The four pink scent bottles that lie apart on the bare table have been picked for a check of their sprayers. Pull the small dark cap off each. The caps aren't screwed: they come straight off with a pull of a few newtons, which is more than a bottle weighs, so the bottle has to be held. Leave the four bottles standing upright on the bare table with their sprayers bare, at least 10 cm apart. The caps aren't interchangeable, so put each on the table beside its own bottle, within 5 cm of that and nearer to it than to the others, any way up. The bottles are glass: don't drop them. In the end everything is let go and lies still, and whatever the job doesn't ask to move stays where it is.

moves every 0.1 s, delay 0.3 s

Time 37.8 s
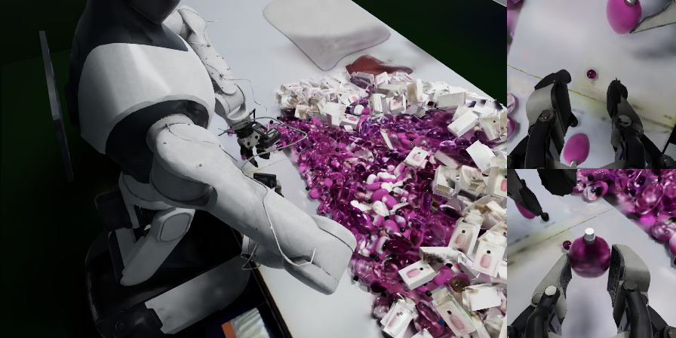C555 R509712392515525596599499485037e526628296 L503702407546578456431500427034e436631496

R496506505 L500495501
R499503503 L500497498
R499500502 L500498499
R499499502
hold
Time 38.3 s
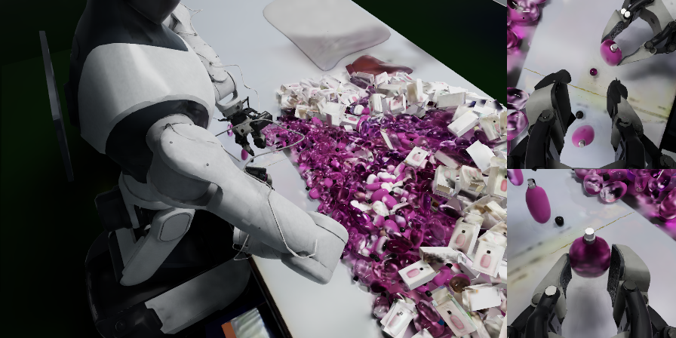C555 R505715397514526596599499486037e526634301 L501696409550571450430500429034e425628502

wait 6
R500504500
R500509500
R500512499
R499512500
R499509500
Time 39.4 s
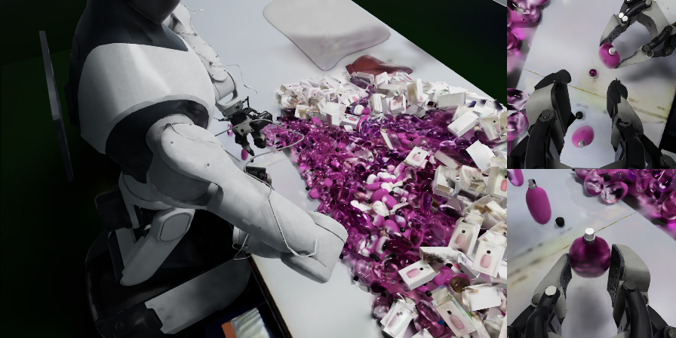C555 R505716397514525596599499486037e526635302 L501696409550571450429500429034e425628502

R499506500
R500504499
R500502500
R500501500500500500527
R500500499500500500527
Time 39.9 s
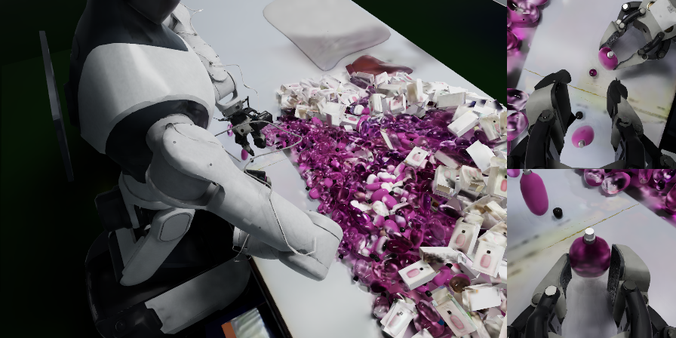C555 R504720397514525596599499486037e525638303 L501696409550571450429500429034e425628502

R500500498500500500524
R500500498500500500507
R500495493492500501500
R499492488485500503500
R503481480474499504500
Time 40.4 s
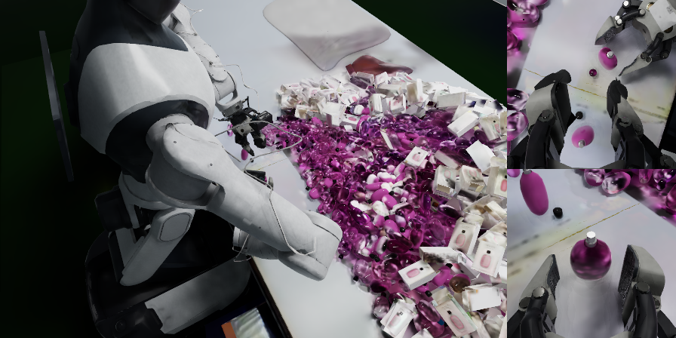C555 R504720397514525596599499486063e526634302 L501696409550571450429500429034e425628502

R506477472465498505500
R514471468463498504500e501428472
R518473465463497503500e495437479
R524477459462495502500
R528479457463493501500
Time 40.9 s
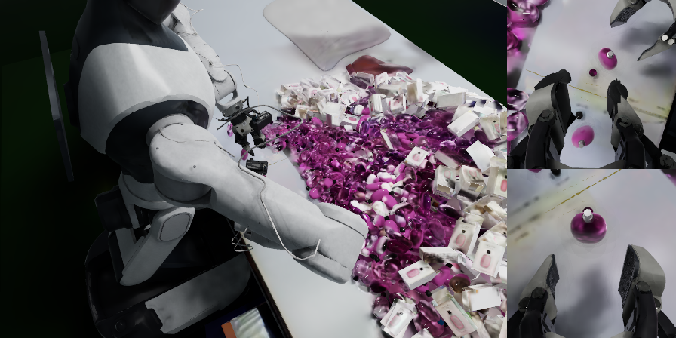C555 R505715382506576565599501489063e530610297 L501696409550571450429500429034e425628502

R534486451463491499500
R537490447463488498500e506469526
R542501444465484496500e509483532
R542511445467480495500
R527518462478482496500
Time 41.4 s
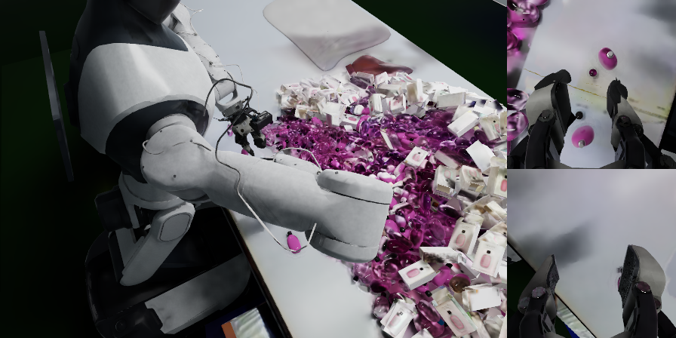C555 R519709354500600501600500506063e532590302 L501696409550571450429500429034e425628502

R512520481490485498500
R502513492496492500500
R500505496
Re500503496
Re499502495
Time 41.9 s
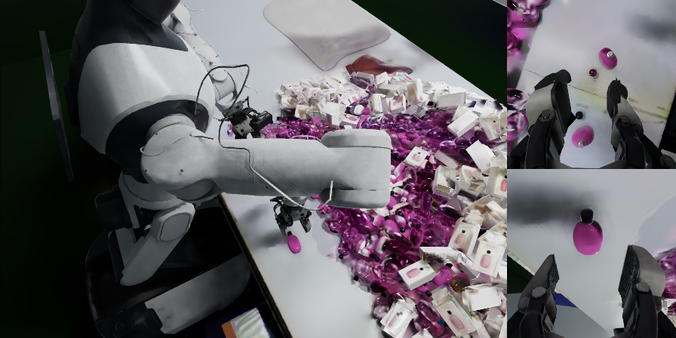C555 R528716342508597476596500530063e535588314 L501696409550571450429500429034e425628502

hold
hold
hold
R501504496500501500500
R501508493
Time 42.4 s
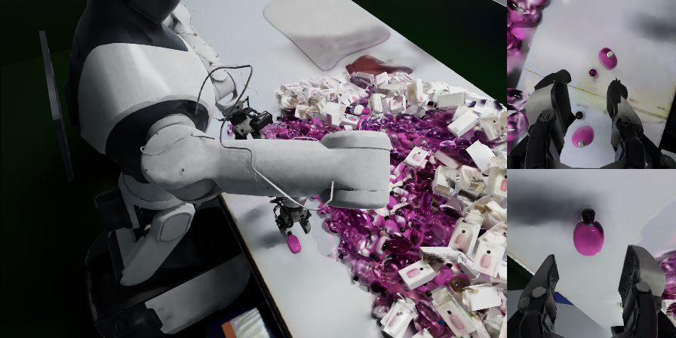C555 R528716342508597476595500530063e535590314 L501696409550571450429500429034e425628502

R502515491500502500500
R502519490500503500500
R502520491
R501519492
R501514495
R500509497
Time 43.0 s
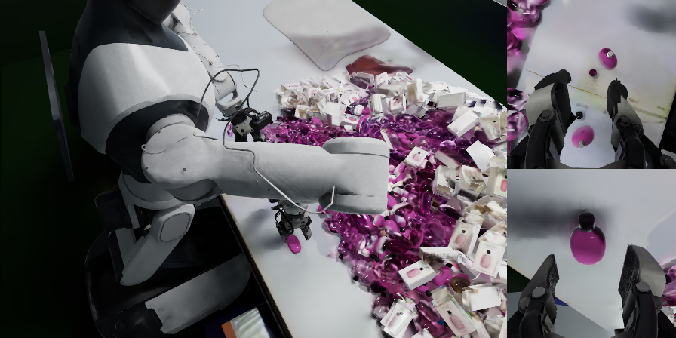C555 R529723338507597476596500527063e536593314 L501696409550571450429500429034e425628502

R500504499500500500460
R500501500500500500460
R500500500500500500460
R500500500500500500463
R500500500500500500463
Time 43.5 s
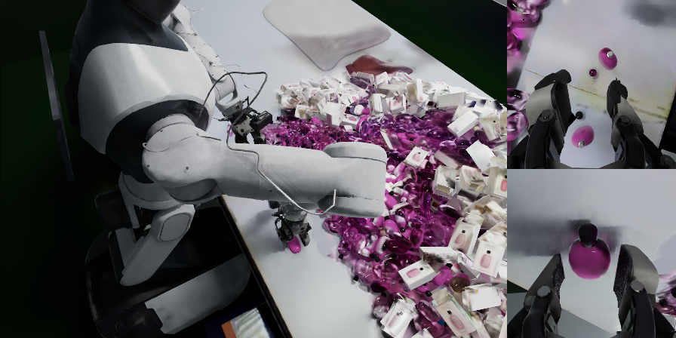C555 R529727337506597476596500526037e537597315 L501696409550571450429500429034e425628502

R500500500500500500463
R500490501507502502490 L504499491501501499500
R500479502513505504490 L508497482501502499500
R501467504525511506490e462480417 L514494466501504499500
R502461509534515507490e438491395 L520492456502505498500
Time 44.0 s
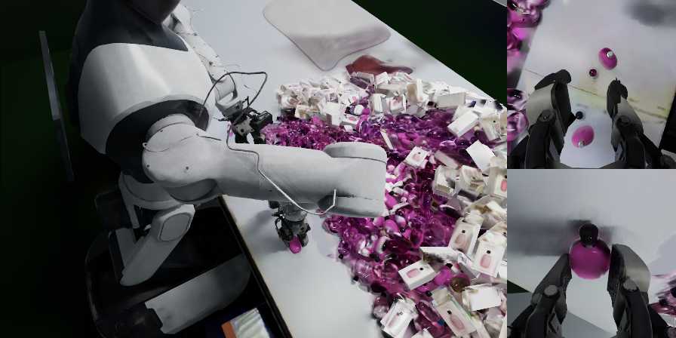C555 R529726337505598479597501526037e532596307 L502696408550571450429500429034e428629500

R502467512537518506490 L522490449502506498500
R504474518538518503490 L522490450502505498500e539521466
R505484519539518501490 L523491450501504498500e534521463
R507489517539519499490 L522492449499503499500
R506498512538518496490 L522494450
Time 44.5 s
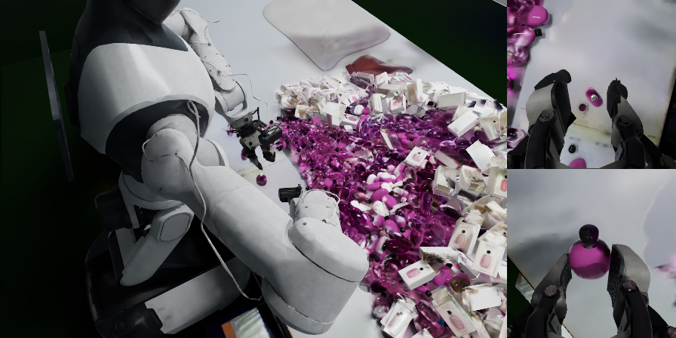C555 R528711343495592539600504503037e512594274 L512692385547572449423505436034e446635487

R502504510536517494490 L522495451500502500500
R499507509535515492490 L523498451499501501500
R498508507534514491490 L524501451498500502500e519513451
R498507503525511493490 L517505465498499503500e509513462
R499505500516507494490 L510508478498499503500
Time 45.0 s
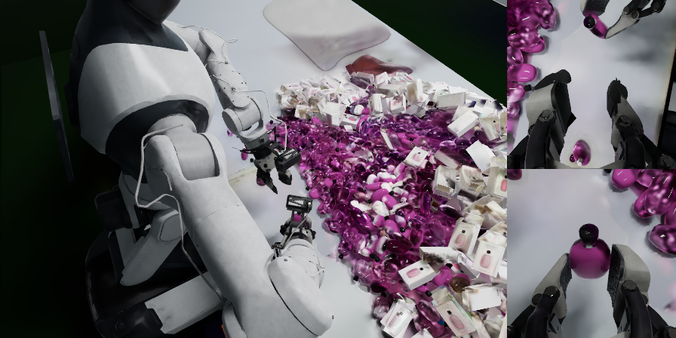C555 R531708351518550585598501478037e502603266 L522689363546571446421504439034e459641471

R500502500507503496490 L505507492
R500502500e492508499 L502502496
hold
hold
hold
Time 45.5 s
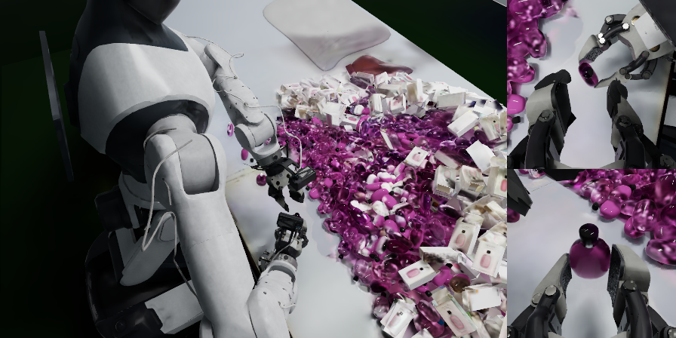C555 R531709352531525592595500468037e493622264 L527691353544571445422501438034e464644459

hold
hold
hold
hold
hold
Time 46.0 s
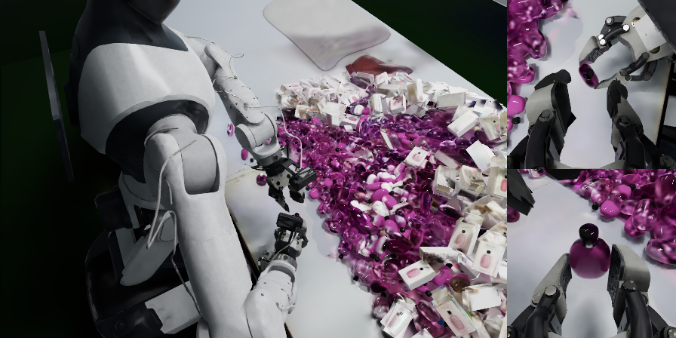C555 R531710352531525592595500468037e493622264 L527691353544571445421501438034e464644458

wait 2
L503504497
L506508495
L508513494
L508516494
L506515494
L505513495
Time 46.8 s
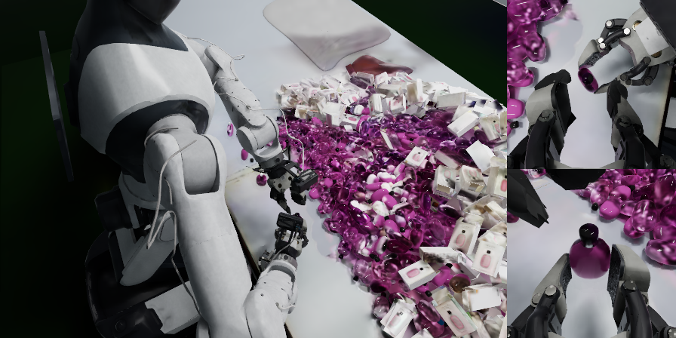C555 R531710352531525592595500468037e493622264 L529694351544571444421500438034e464645456

L503509497
L502507499
L500503499500500500465
L500502500500500500465
L500500500500500500478
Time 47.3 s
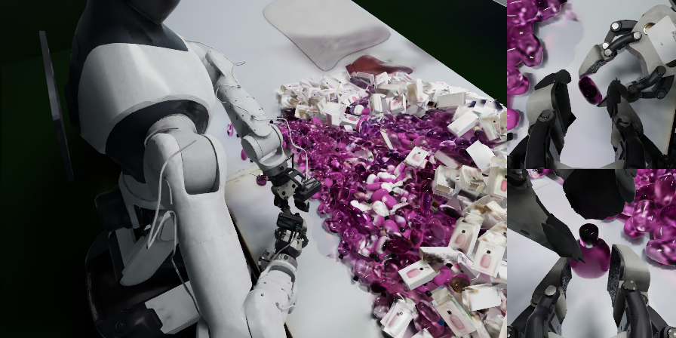C555 R531710352531525592595500468037e493622264 L532699349544571445422500438034e465646452

L500500500500500500486
L500500500500500500486
L500500500500500500486
L500498500
L500496500
L500492500
L500488500
L500485499
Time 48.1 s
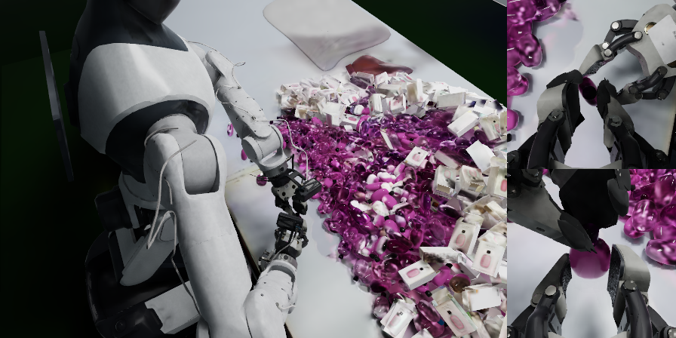C555 R531709352531525592595500468037e493622264 L531699349544571445422500438014e465646452

L501484500
L498490513501500500490
L493495525502500501490
L487518541506499504490e485506525
L484535548508499506490e480509525
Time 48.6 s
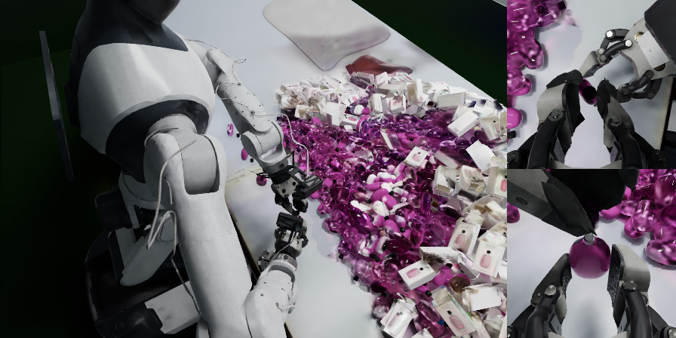C555 R531710352531525592595500468037e493622264 L531693349543571444421500439014e464645455

L484556541511499509490
L488565529513499510490
L493552515512499509490
L497535506509499507490
L499520500504500504490e500506485
